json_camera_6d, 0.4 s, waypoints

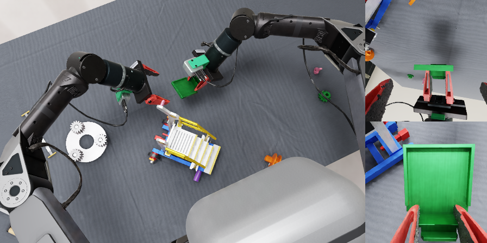R 39 -123 853, -52 55 65, -53 -81 26, 35. L -66 -98 781, 62 9 78, -33 -87 36, 87. Camera 923, 0 -23 -97
{"right": {"position": [0.039, -0.123, 0.853], "rotation": [-0.669, 0.208, -0.713, -0.528, -0.809, 0.259], "gripper": 0.035}, "left": {"position": [-0.066, -0.098, 0.781], "rotation": [-0.712, 0.482, 0.511, -0.330, -0.872, 0.362], "gripper": 0.087}}

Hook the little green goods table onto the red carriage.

{"right": {"position": [0.032, -0.116, 0.848], "rotation": [-0.678, 0.114, -0.726, -0.461, -0.836, 0.299], "gripper": 0.000}, "left": {"position": [-0.065, -0.098, 0.782], "rotation": [-0.711, 0.482, 0.511, -0.330, -0.871, 0.364], "gripper": 0.086}}
